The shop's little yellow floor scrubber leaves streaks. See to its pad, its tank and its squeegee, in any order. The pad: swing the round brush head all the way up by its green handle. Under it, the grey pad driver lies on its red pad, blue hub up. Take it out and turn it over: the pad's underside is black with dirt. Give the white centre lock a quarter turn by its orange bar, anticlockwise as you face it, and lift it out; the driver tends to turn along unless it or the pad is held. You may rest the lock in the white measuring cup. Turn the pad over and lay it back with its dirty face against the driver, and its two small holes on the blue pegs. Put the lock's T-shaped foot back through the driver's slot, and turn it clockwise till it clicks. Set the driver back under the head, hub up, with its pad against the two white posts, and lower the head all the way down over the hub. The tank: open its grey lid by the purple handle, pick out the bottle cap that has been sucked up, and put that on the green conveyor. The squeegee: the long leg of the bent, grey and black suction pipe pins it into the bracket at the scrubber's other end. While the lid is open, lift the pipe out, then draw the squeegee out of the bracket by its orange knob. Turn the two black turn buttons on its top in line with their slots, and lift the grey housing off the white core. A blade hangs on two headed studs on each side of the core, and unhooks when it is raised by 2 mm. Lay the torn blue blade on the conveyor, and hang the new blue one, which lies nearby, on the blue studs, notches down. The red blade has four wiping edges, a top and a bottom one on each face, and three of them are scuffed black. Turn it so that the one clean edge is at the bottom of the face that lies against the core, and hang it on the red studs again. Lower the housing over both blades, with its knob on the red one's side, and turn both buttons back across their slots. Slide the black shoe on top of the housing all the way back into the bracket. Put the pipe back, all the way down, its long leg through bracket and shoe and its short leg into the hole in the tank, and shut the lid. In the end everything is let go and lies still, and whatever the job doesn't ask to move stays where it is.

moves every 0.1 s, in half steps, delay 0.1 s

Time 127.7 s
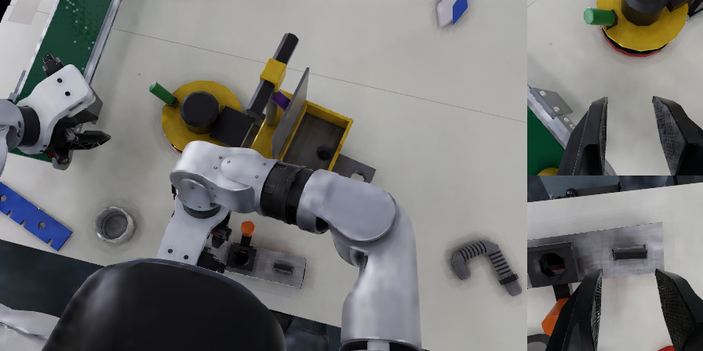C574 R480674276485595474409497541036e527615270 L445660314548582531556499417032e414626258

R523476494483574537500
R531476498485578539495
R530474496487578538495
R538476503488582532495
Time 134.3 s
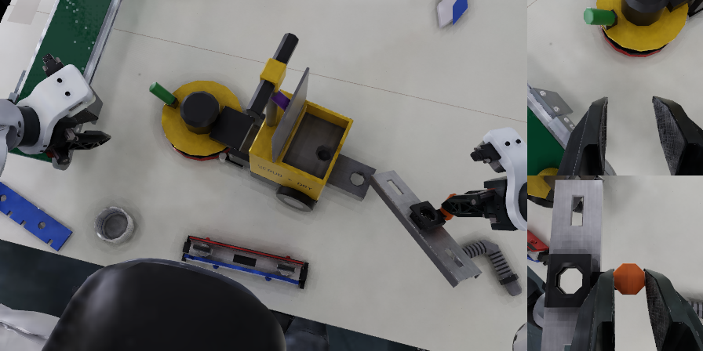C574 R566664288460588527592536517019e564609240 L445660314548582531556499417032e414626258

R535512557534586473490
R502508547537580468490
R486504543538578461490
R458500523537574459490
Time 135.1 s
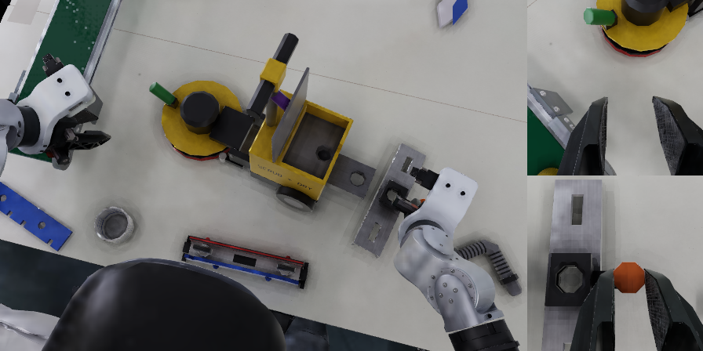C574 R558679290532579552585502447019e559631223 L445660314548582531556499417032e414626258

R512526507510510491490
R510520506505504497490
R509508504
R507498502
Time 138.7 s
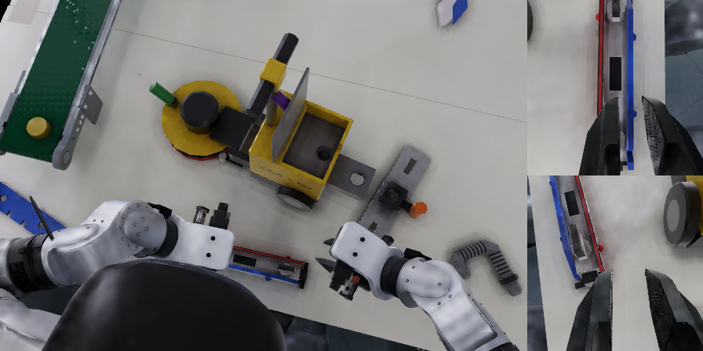C574 R519674272434568532545502589021e565620219 L487674268556582487478499402016e422636259

R467494461497462488500e499504511 L502502493
R486502477497482495500e498508500 L501500496
R498504492
hold
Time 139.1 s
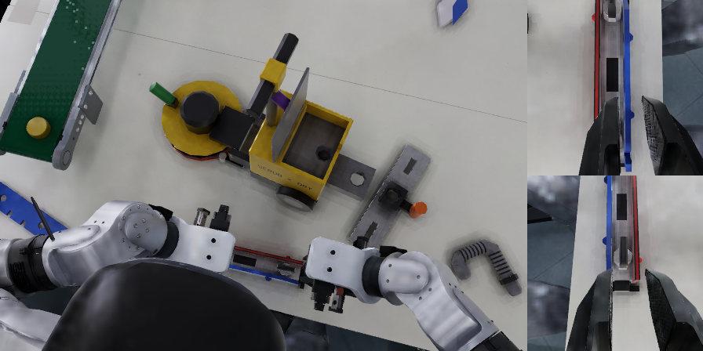C574 R514672266433573516524500597021e565620222 L487674267556582486477499403016e422636259

hold
hold
hold
hold
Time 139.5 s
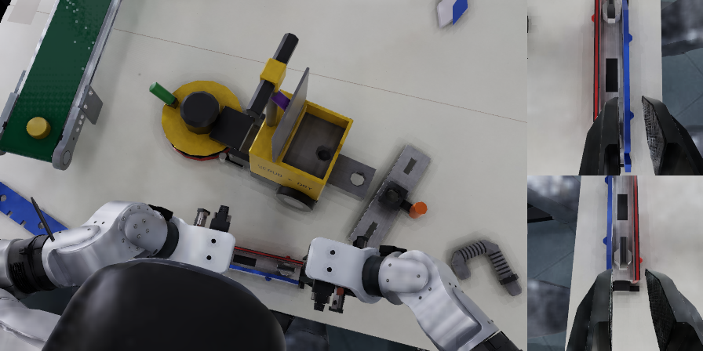C574 R513672266433573516523500597021e565621222 L487674267556582486477499403015e422636259

hold
R488510501502500500500 L514510497
R481516505 L526520495
R474518505 L528526497
R484512502 L513522501
R490512501 L506518500
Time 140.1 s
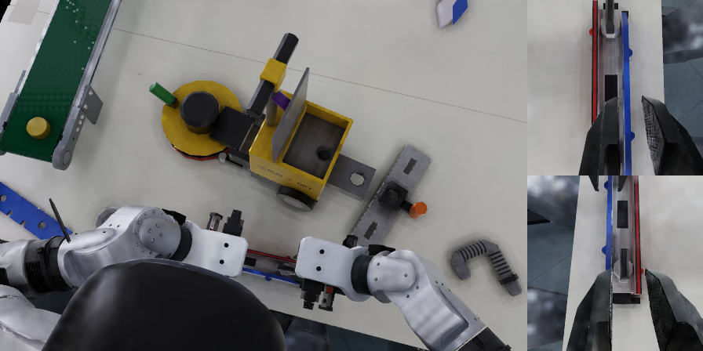C574 R510674267433572516523500597021e564624223 L492677266557581485477498403015e425639259

R492512500 L509516502
R490512502 L511516501
R494512501501500498500 L507514502
R492512502 L505514503
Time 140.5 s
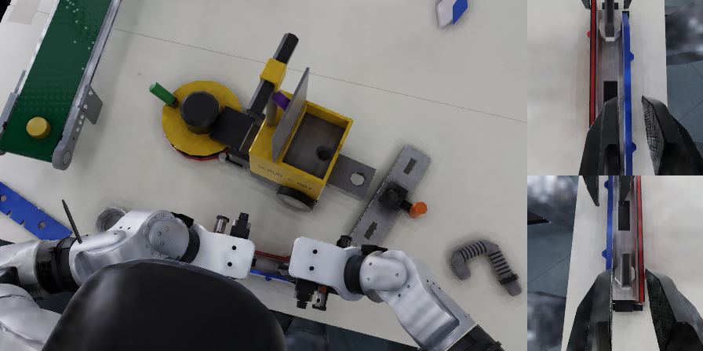C574 R509676267433572516523500597021e563625224 L493679266556581485477498403015e427640260

R492512502 L507512502
R490514501 L509514502
R494512501 L507510502
R496508501 L505506503
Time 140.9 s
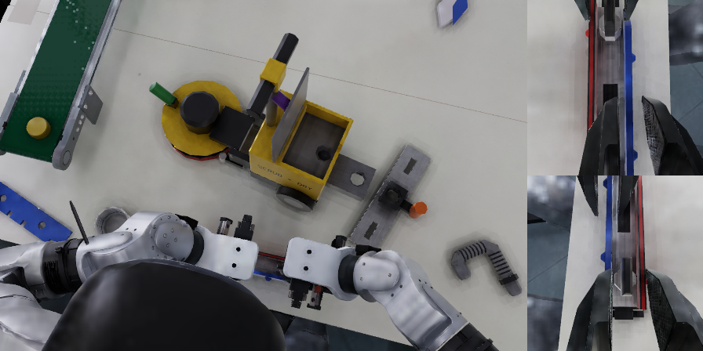C574 R507678267433573517523499597021e562627224 L494681265556581485477498403015e428641260

L501502504
R498500500500500500478 L500502502504500501485
R498500499500500500478 L500502502504500501485
R498500499500500500491
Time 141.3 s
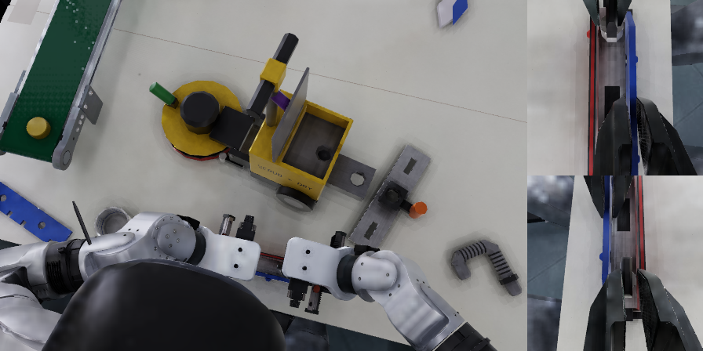C574 R507679267434573516523499597007e562628225 L495681266556582486477499403004e428641260

R498500500500500500494
R498500500500500500494
R498500500500500500494
hold
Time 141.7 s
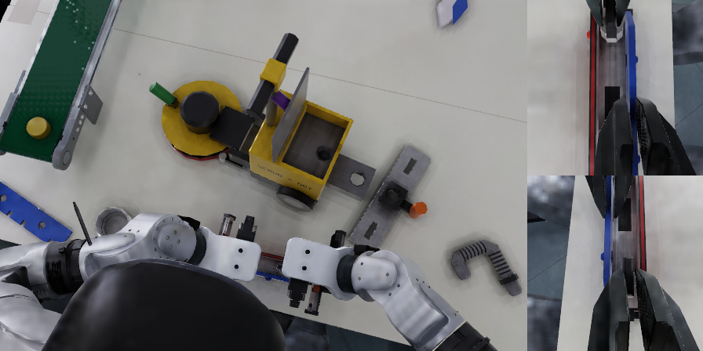C574 R507679267434573516523499597007e562628225 L495681266556582487477500403004e428641260

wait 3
R500502500 L498500500
R500504500 L498498499
R502506500 L498496499
R502508500 L497494497
R504508499 L497494495
R503508497 L497494495
R505508497 L497496495
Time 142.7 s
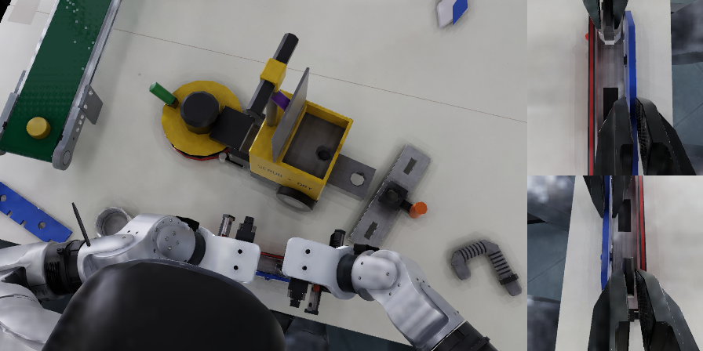C574 R507679267433572516522499597007e562628225 L494680265556582487477500403004e428641260

R505508497 L499496494
R505508497 L499498494
R506508499 L500500494
R506508499 L502500493
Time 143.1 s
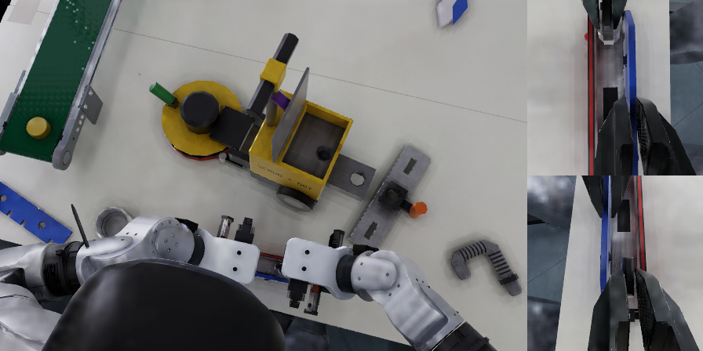C574 R507679267432572516522499597007e562628225 L494680265555582488478500402004e428641259

R508508498 L502500493
R506506499 L504500493
R505506497 L504500493
R505506497 L504502493
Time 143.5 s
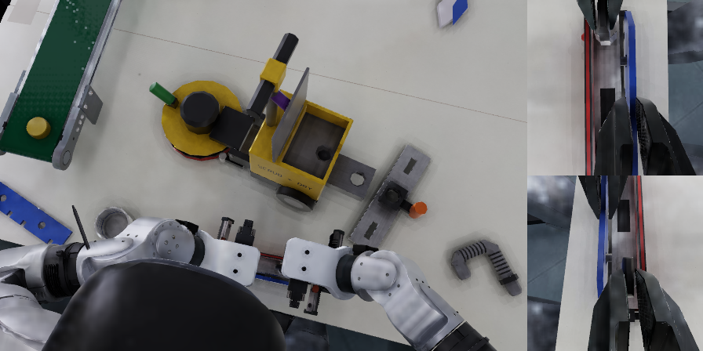C574 R507679267432572516522499597007e562628225 L494681265555582488478500403004e428641259

R506506499 L504504493
R506506499 L502502491
R506506499 L502500491
R506506499 L500498492
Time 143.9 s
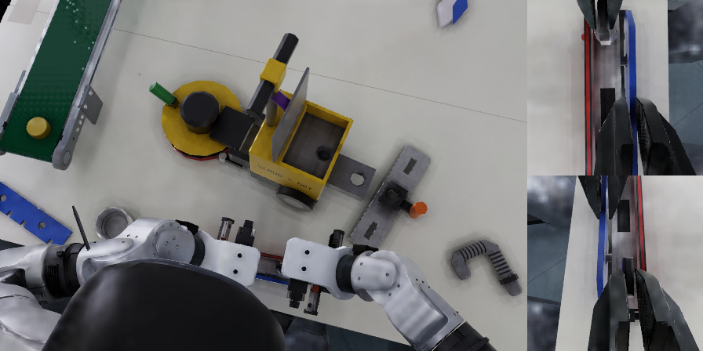C574 R507679267432572516522499597007e562628225 L494681265555583488478501403004e428641259

R506506499 L499498490
R506506499 L499496488
R506506499 L501494489
R506506499 L501496487
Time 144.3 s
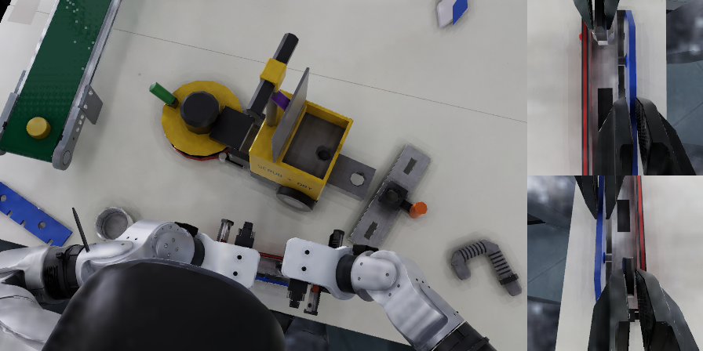C574 R507679267432572516522499597007e562628225 L494681264555583488478501402004e428641259

R506506499 L502498485
R506506499 L500500485
R506506499 L499500488
R506506499 L499500490
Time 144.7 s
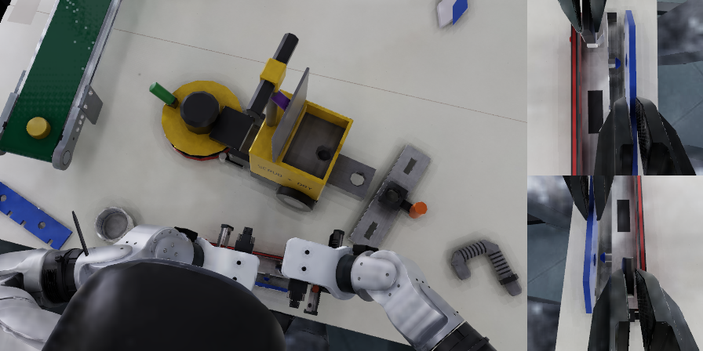C574 R507679267432572516522499597007e562628225 L494681262556582487477500403004e428641258

R506506499 L500500494
R506506499
R506506499
R506506499
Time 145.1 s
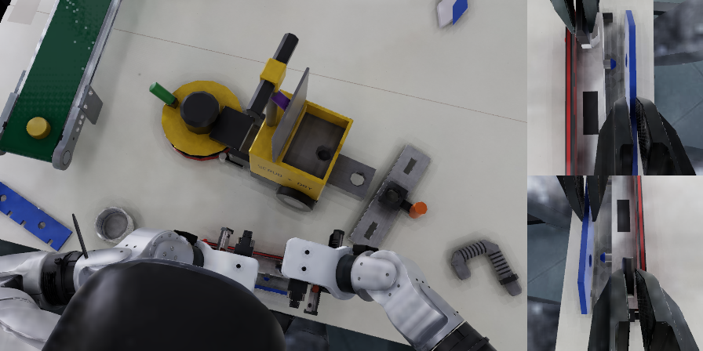C574 R507679267432572516522499597007e562628225 L494681261556582487477500403004e428641258

R506506499
R506506499
R506506499
R506506499
R506506499
R504504499 L499476496
R504502499 L498452492
R502500500 L486436495494502501497
R502498500 L476434496486502502497
L440432515477496506497
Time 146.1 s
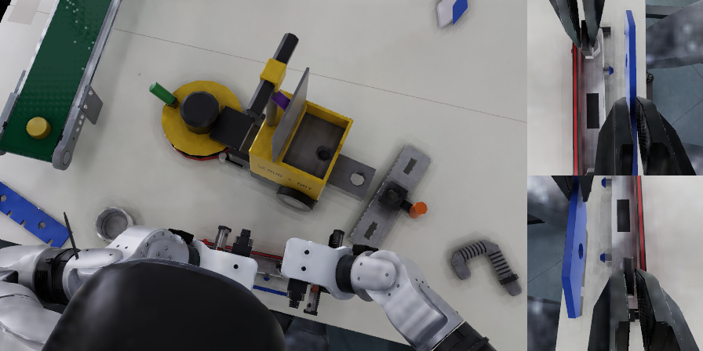C574 R507679267433572517523499597007e562628225 L492672261555582485476498403004e426638260

L413426533471492507497
R502498500500500500514 L405418555483482504497e420404494
R502498500500500500511 L410420577494472501497e431410474
R512476497500500500508 L409436604510456506497
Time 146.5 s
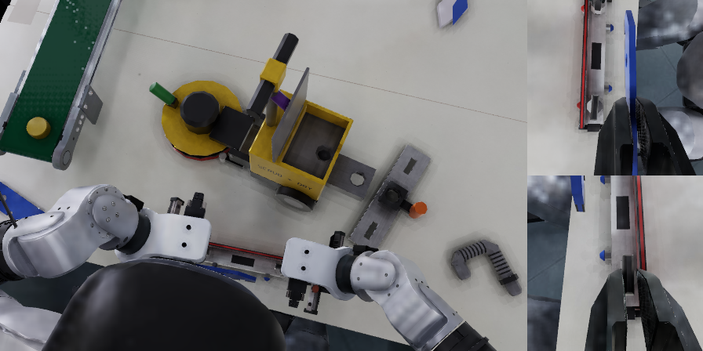C574 R508679267434574517524499597016e562626224 L475661268550584480487484402004e416627260

R519452495 L414444623522448507497
R540442512503508514500 L415456635535442514497
R554444534507516527500 L413462644540438519497
R582446563517532543508 L409474651545432523497
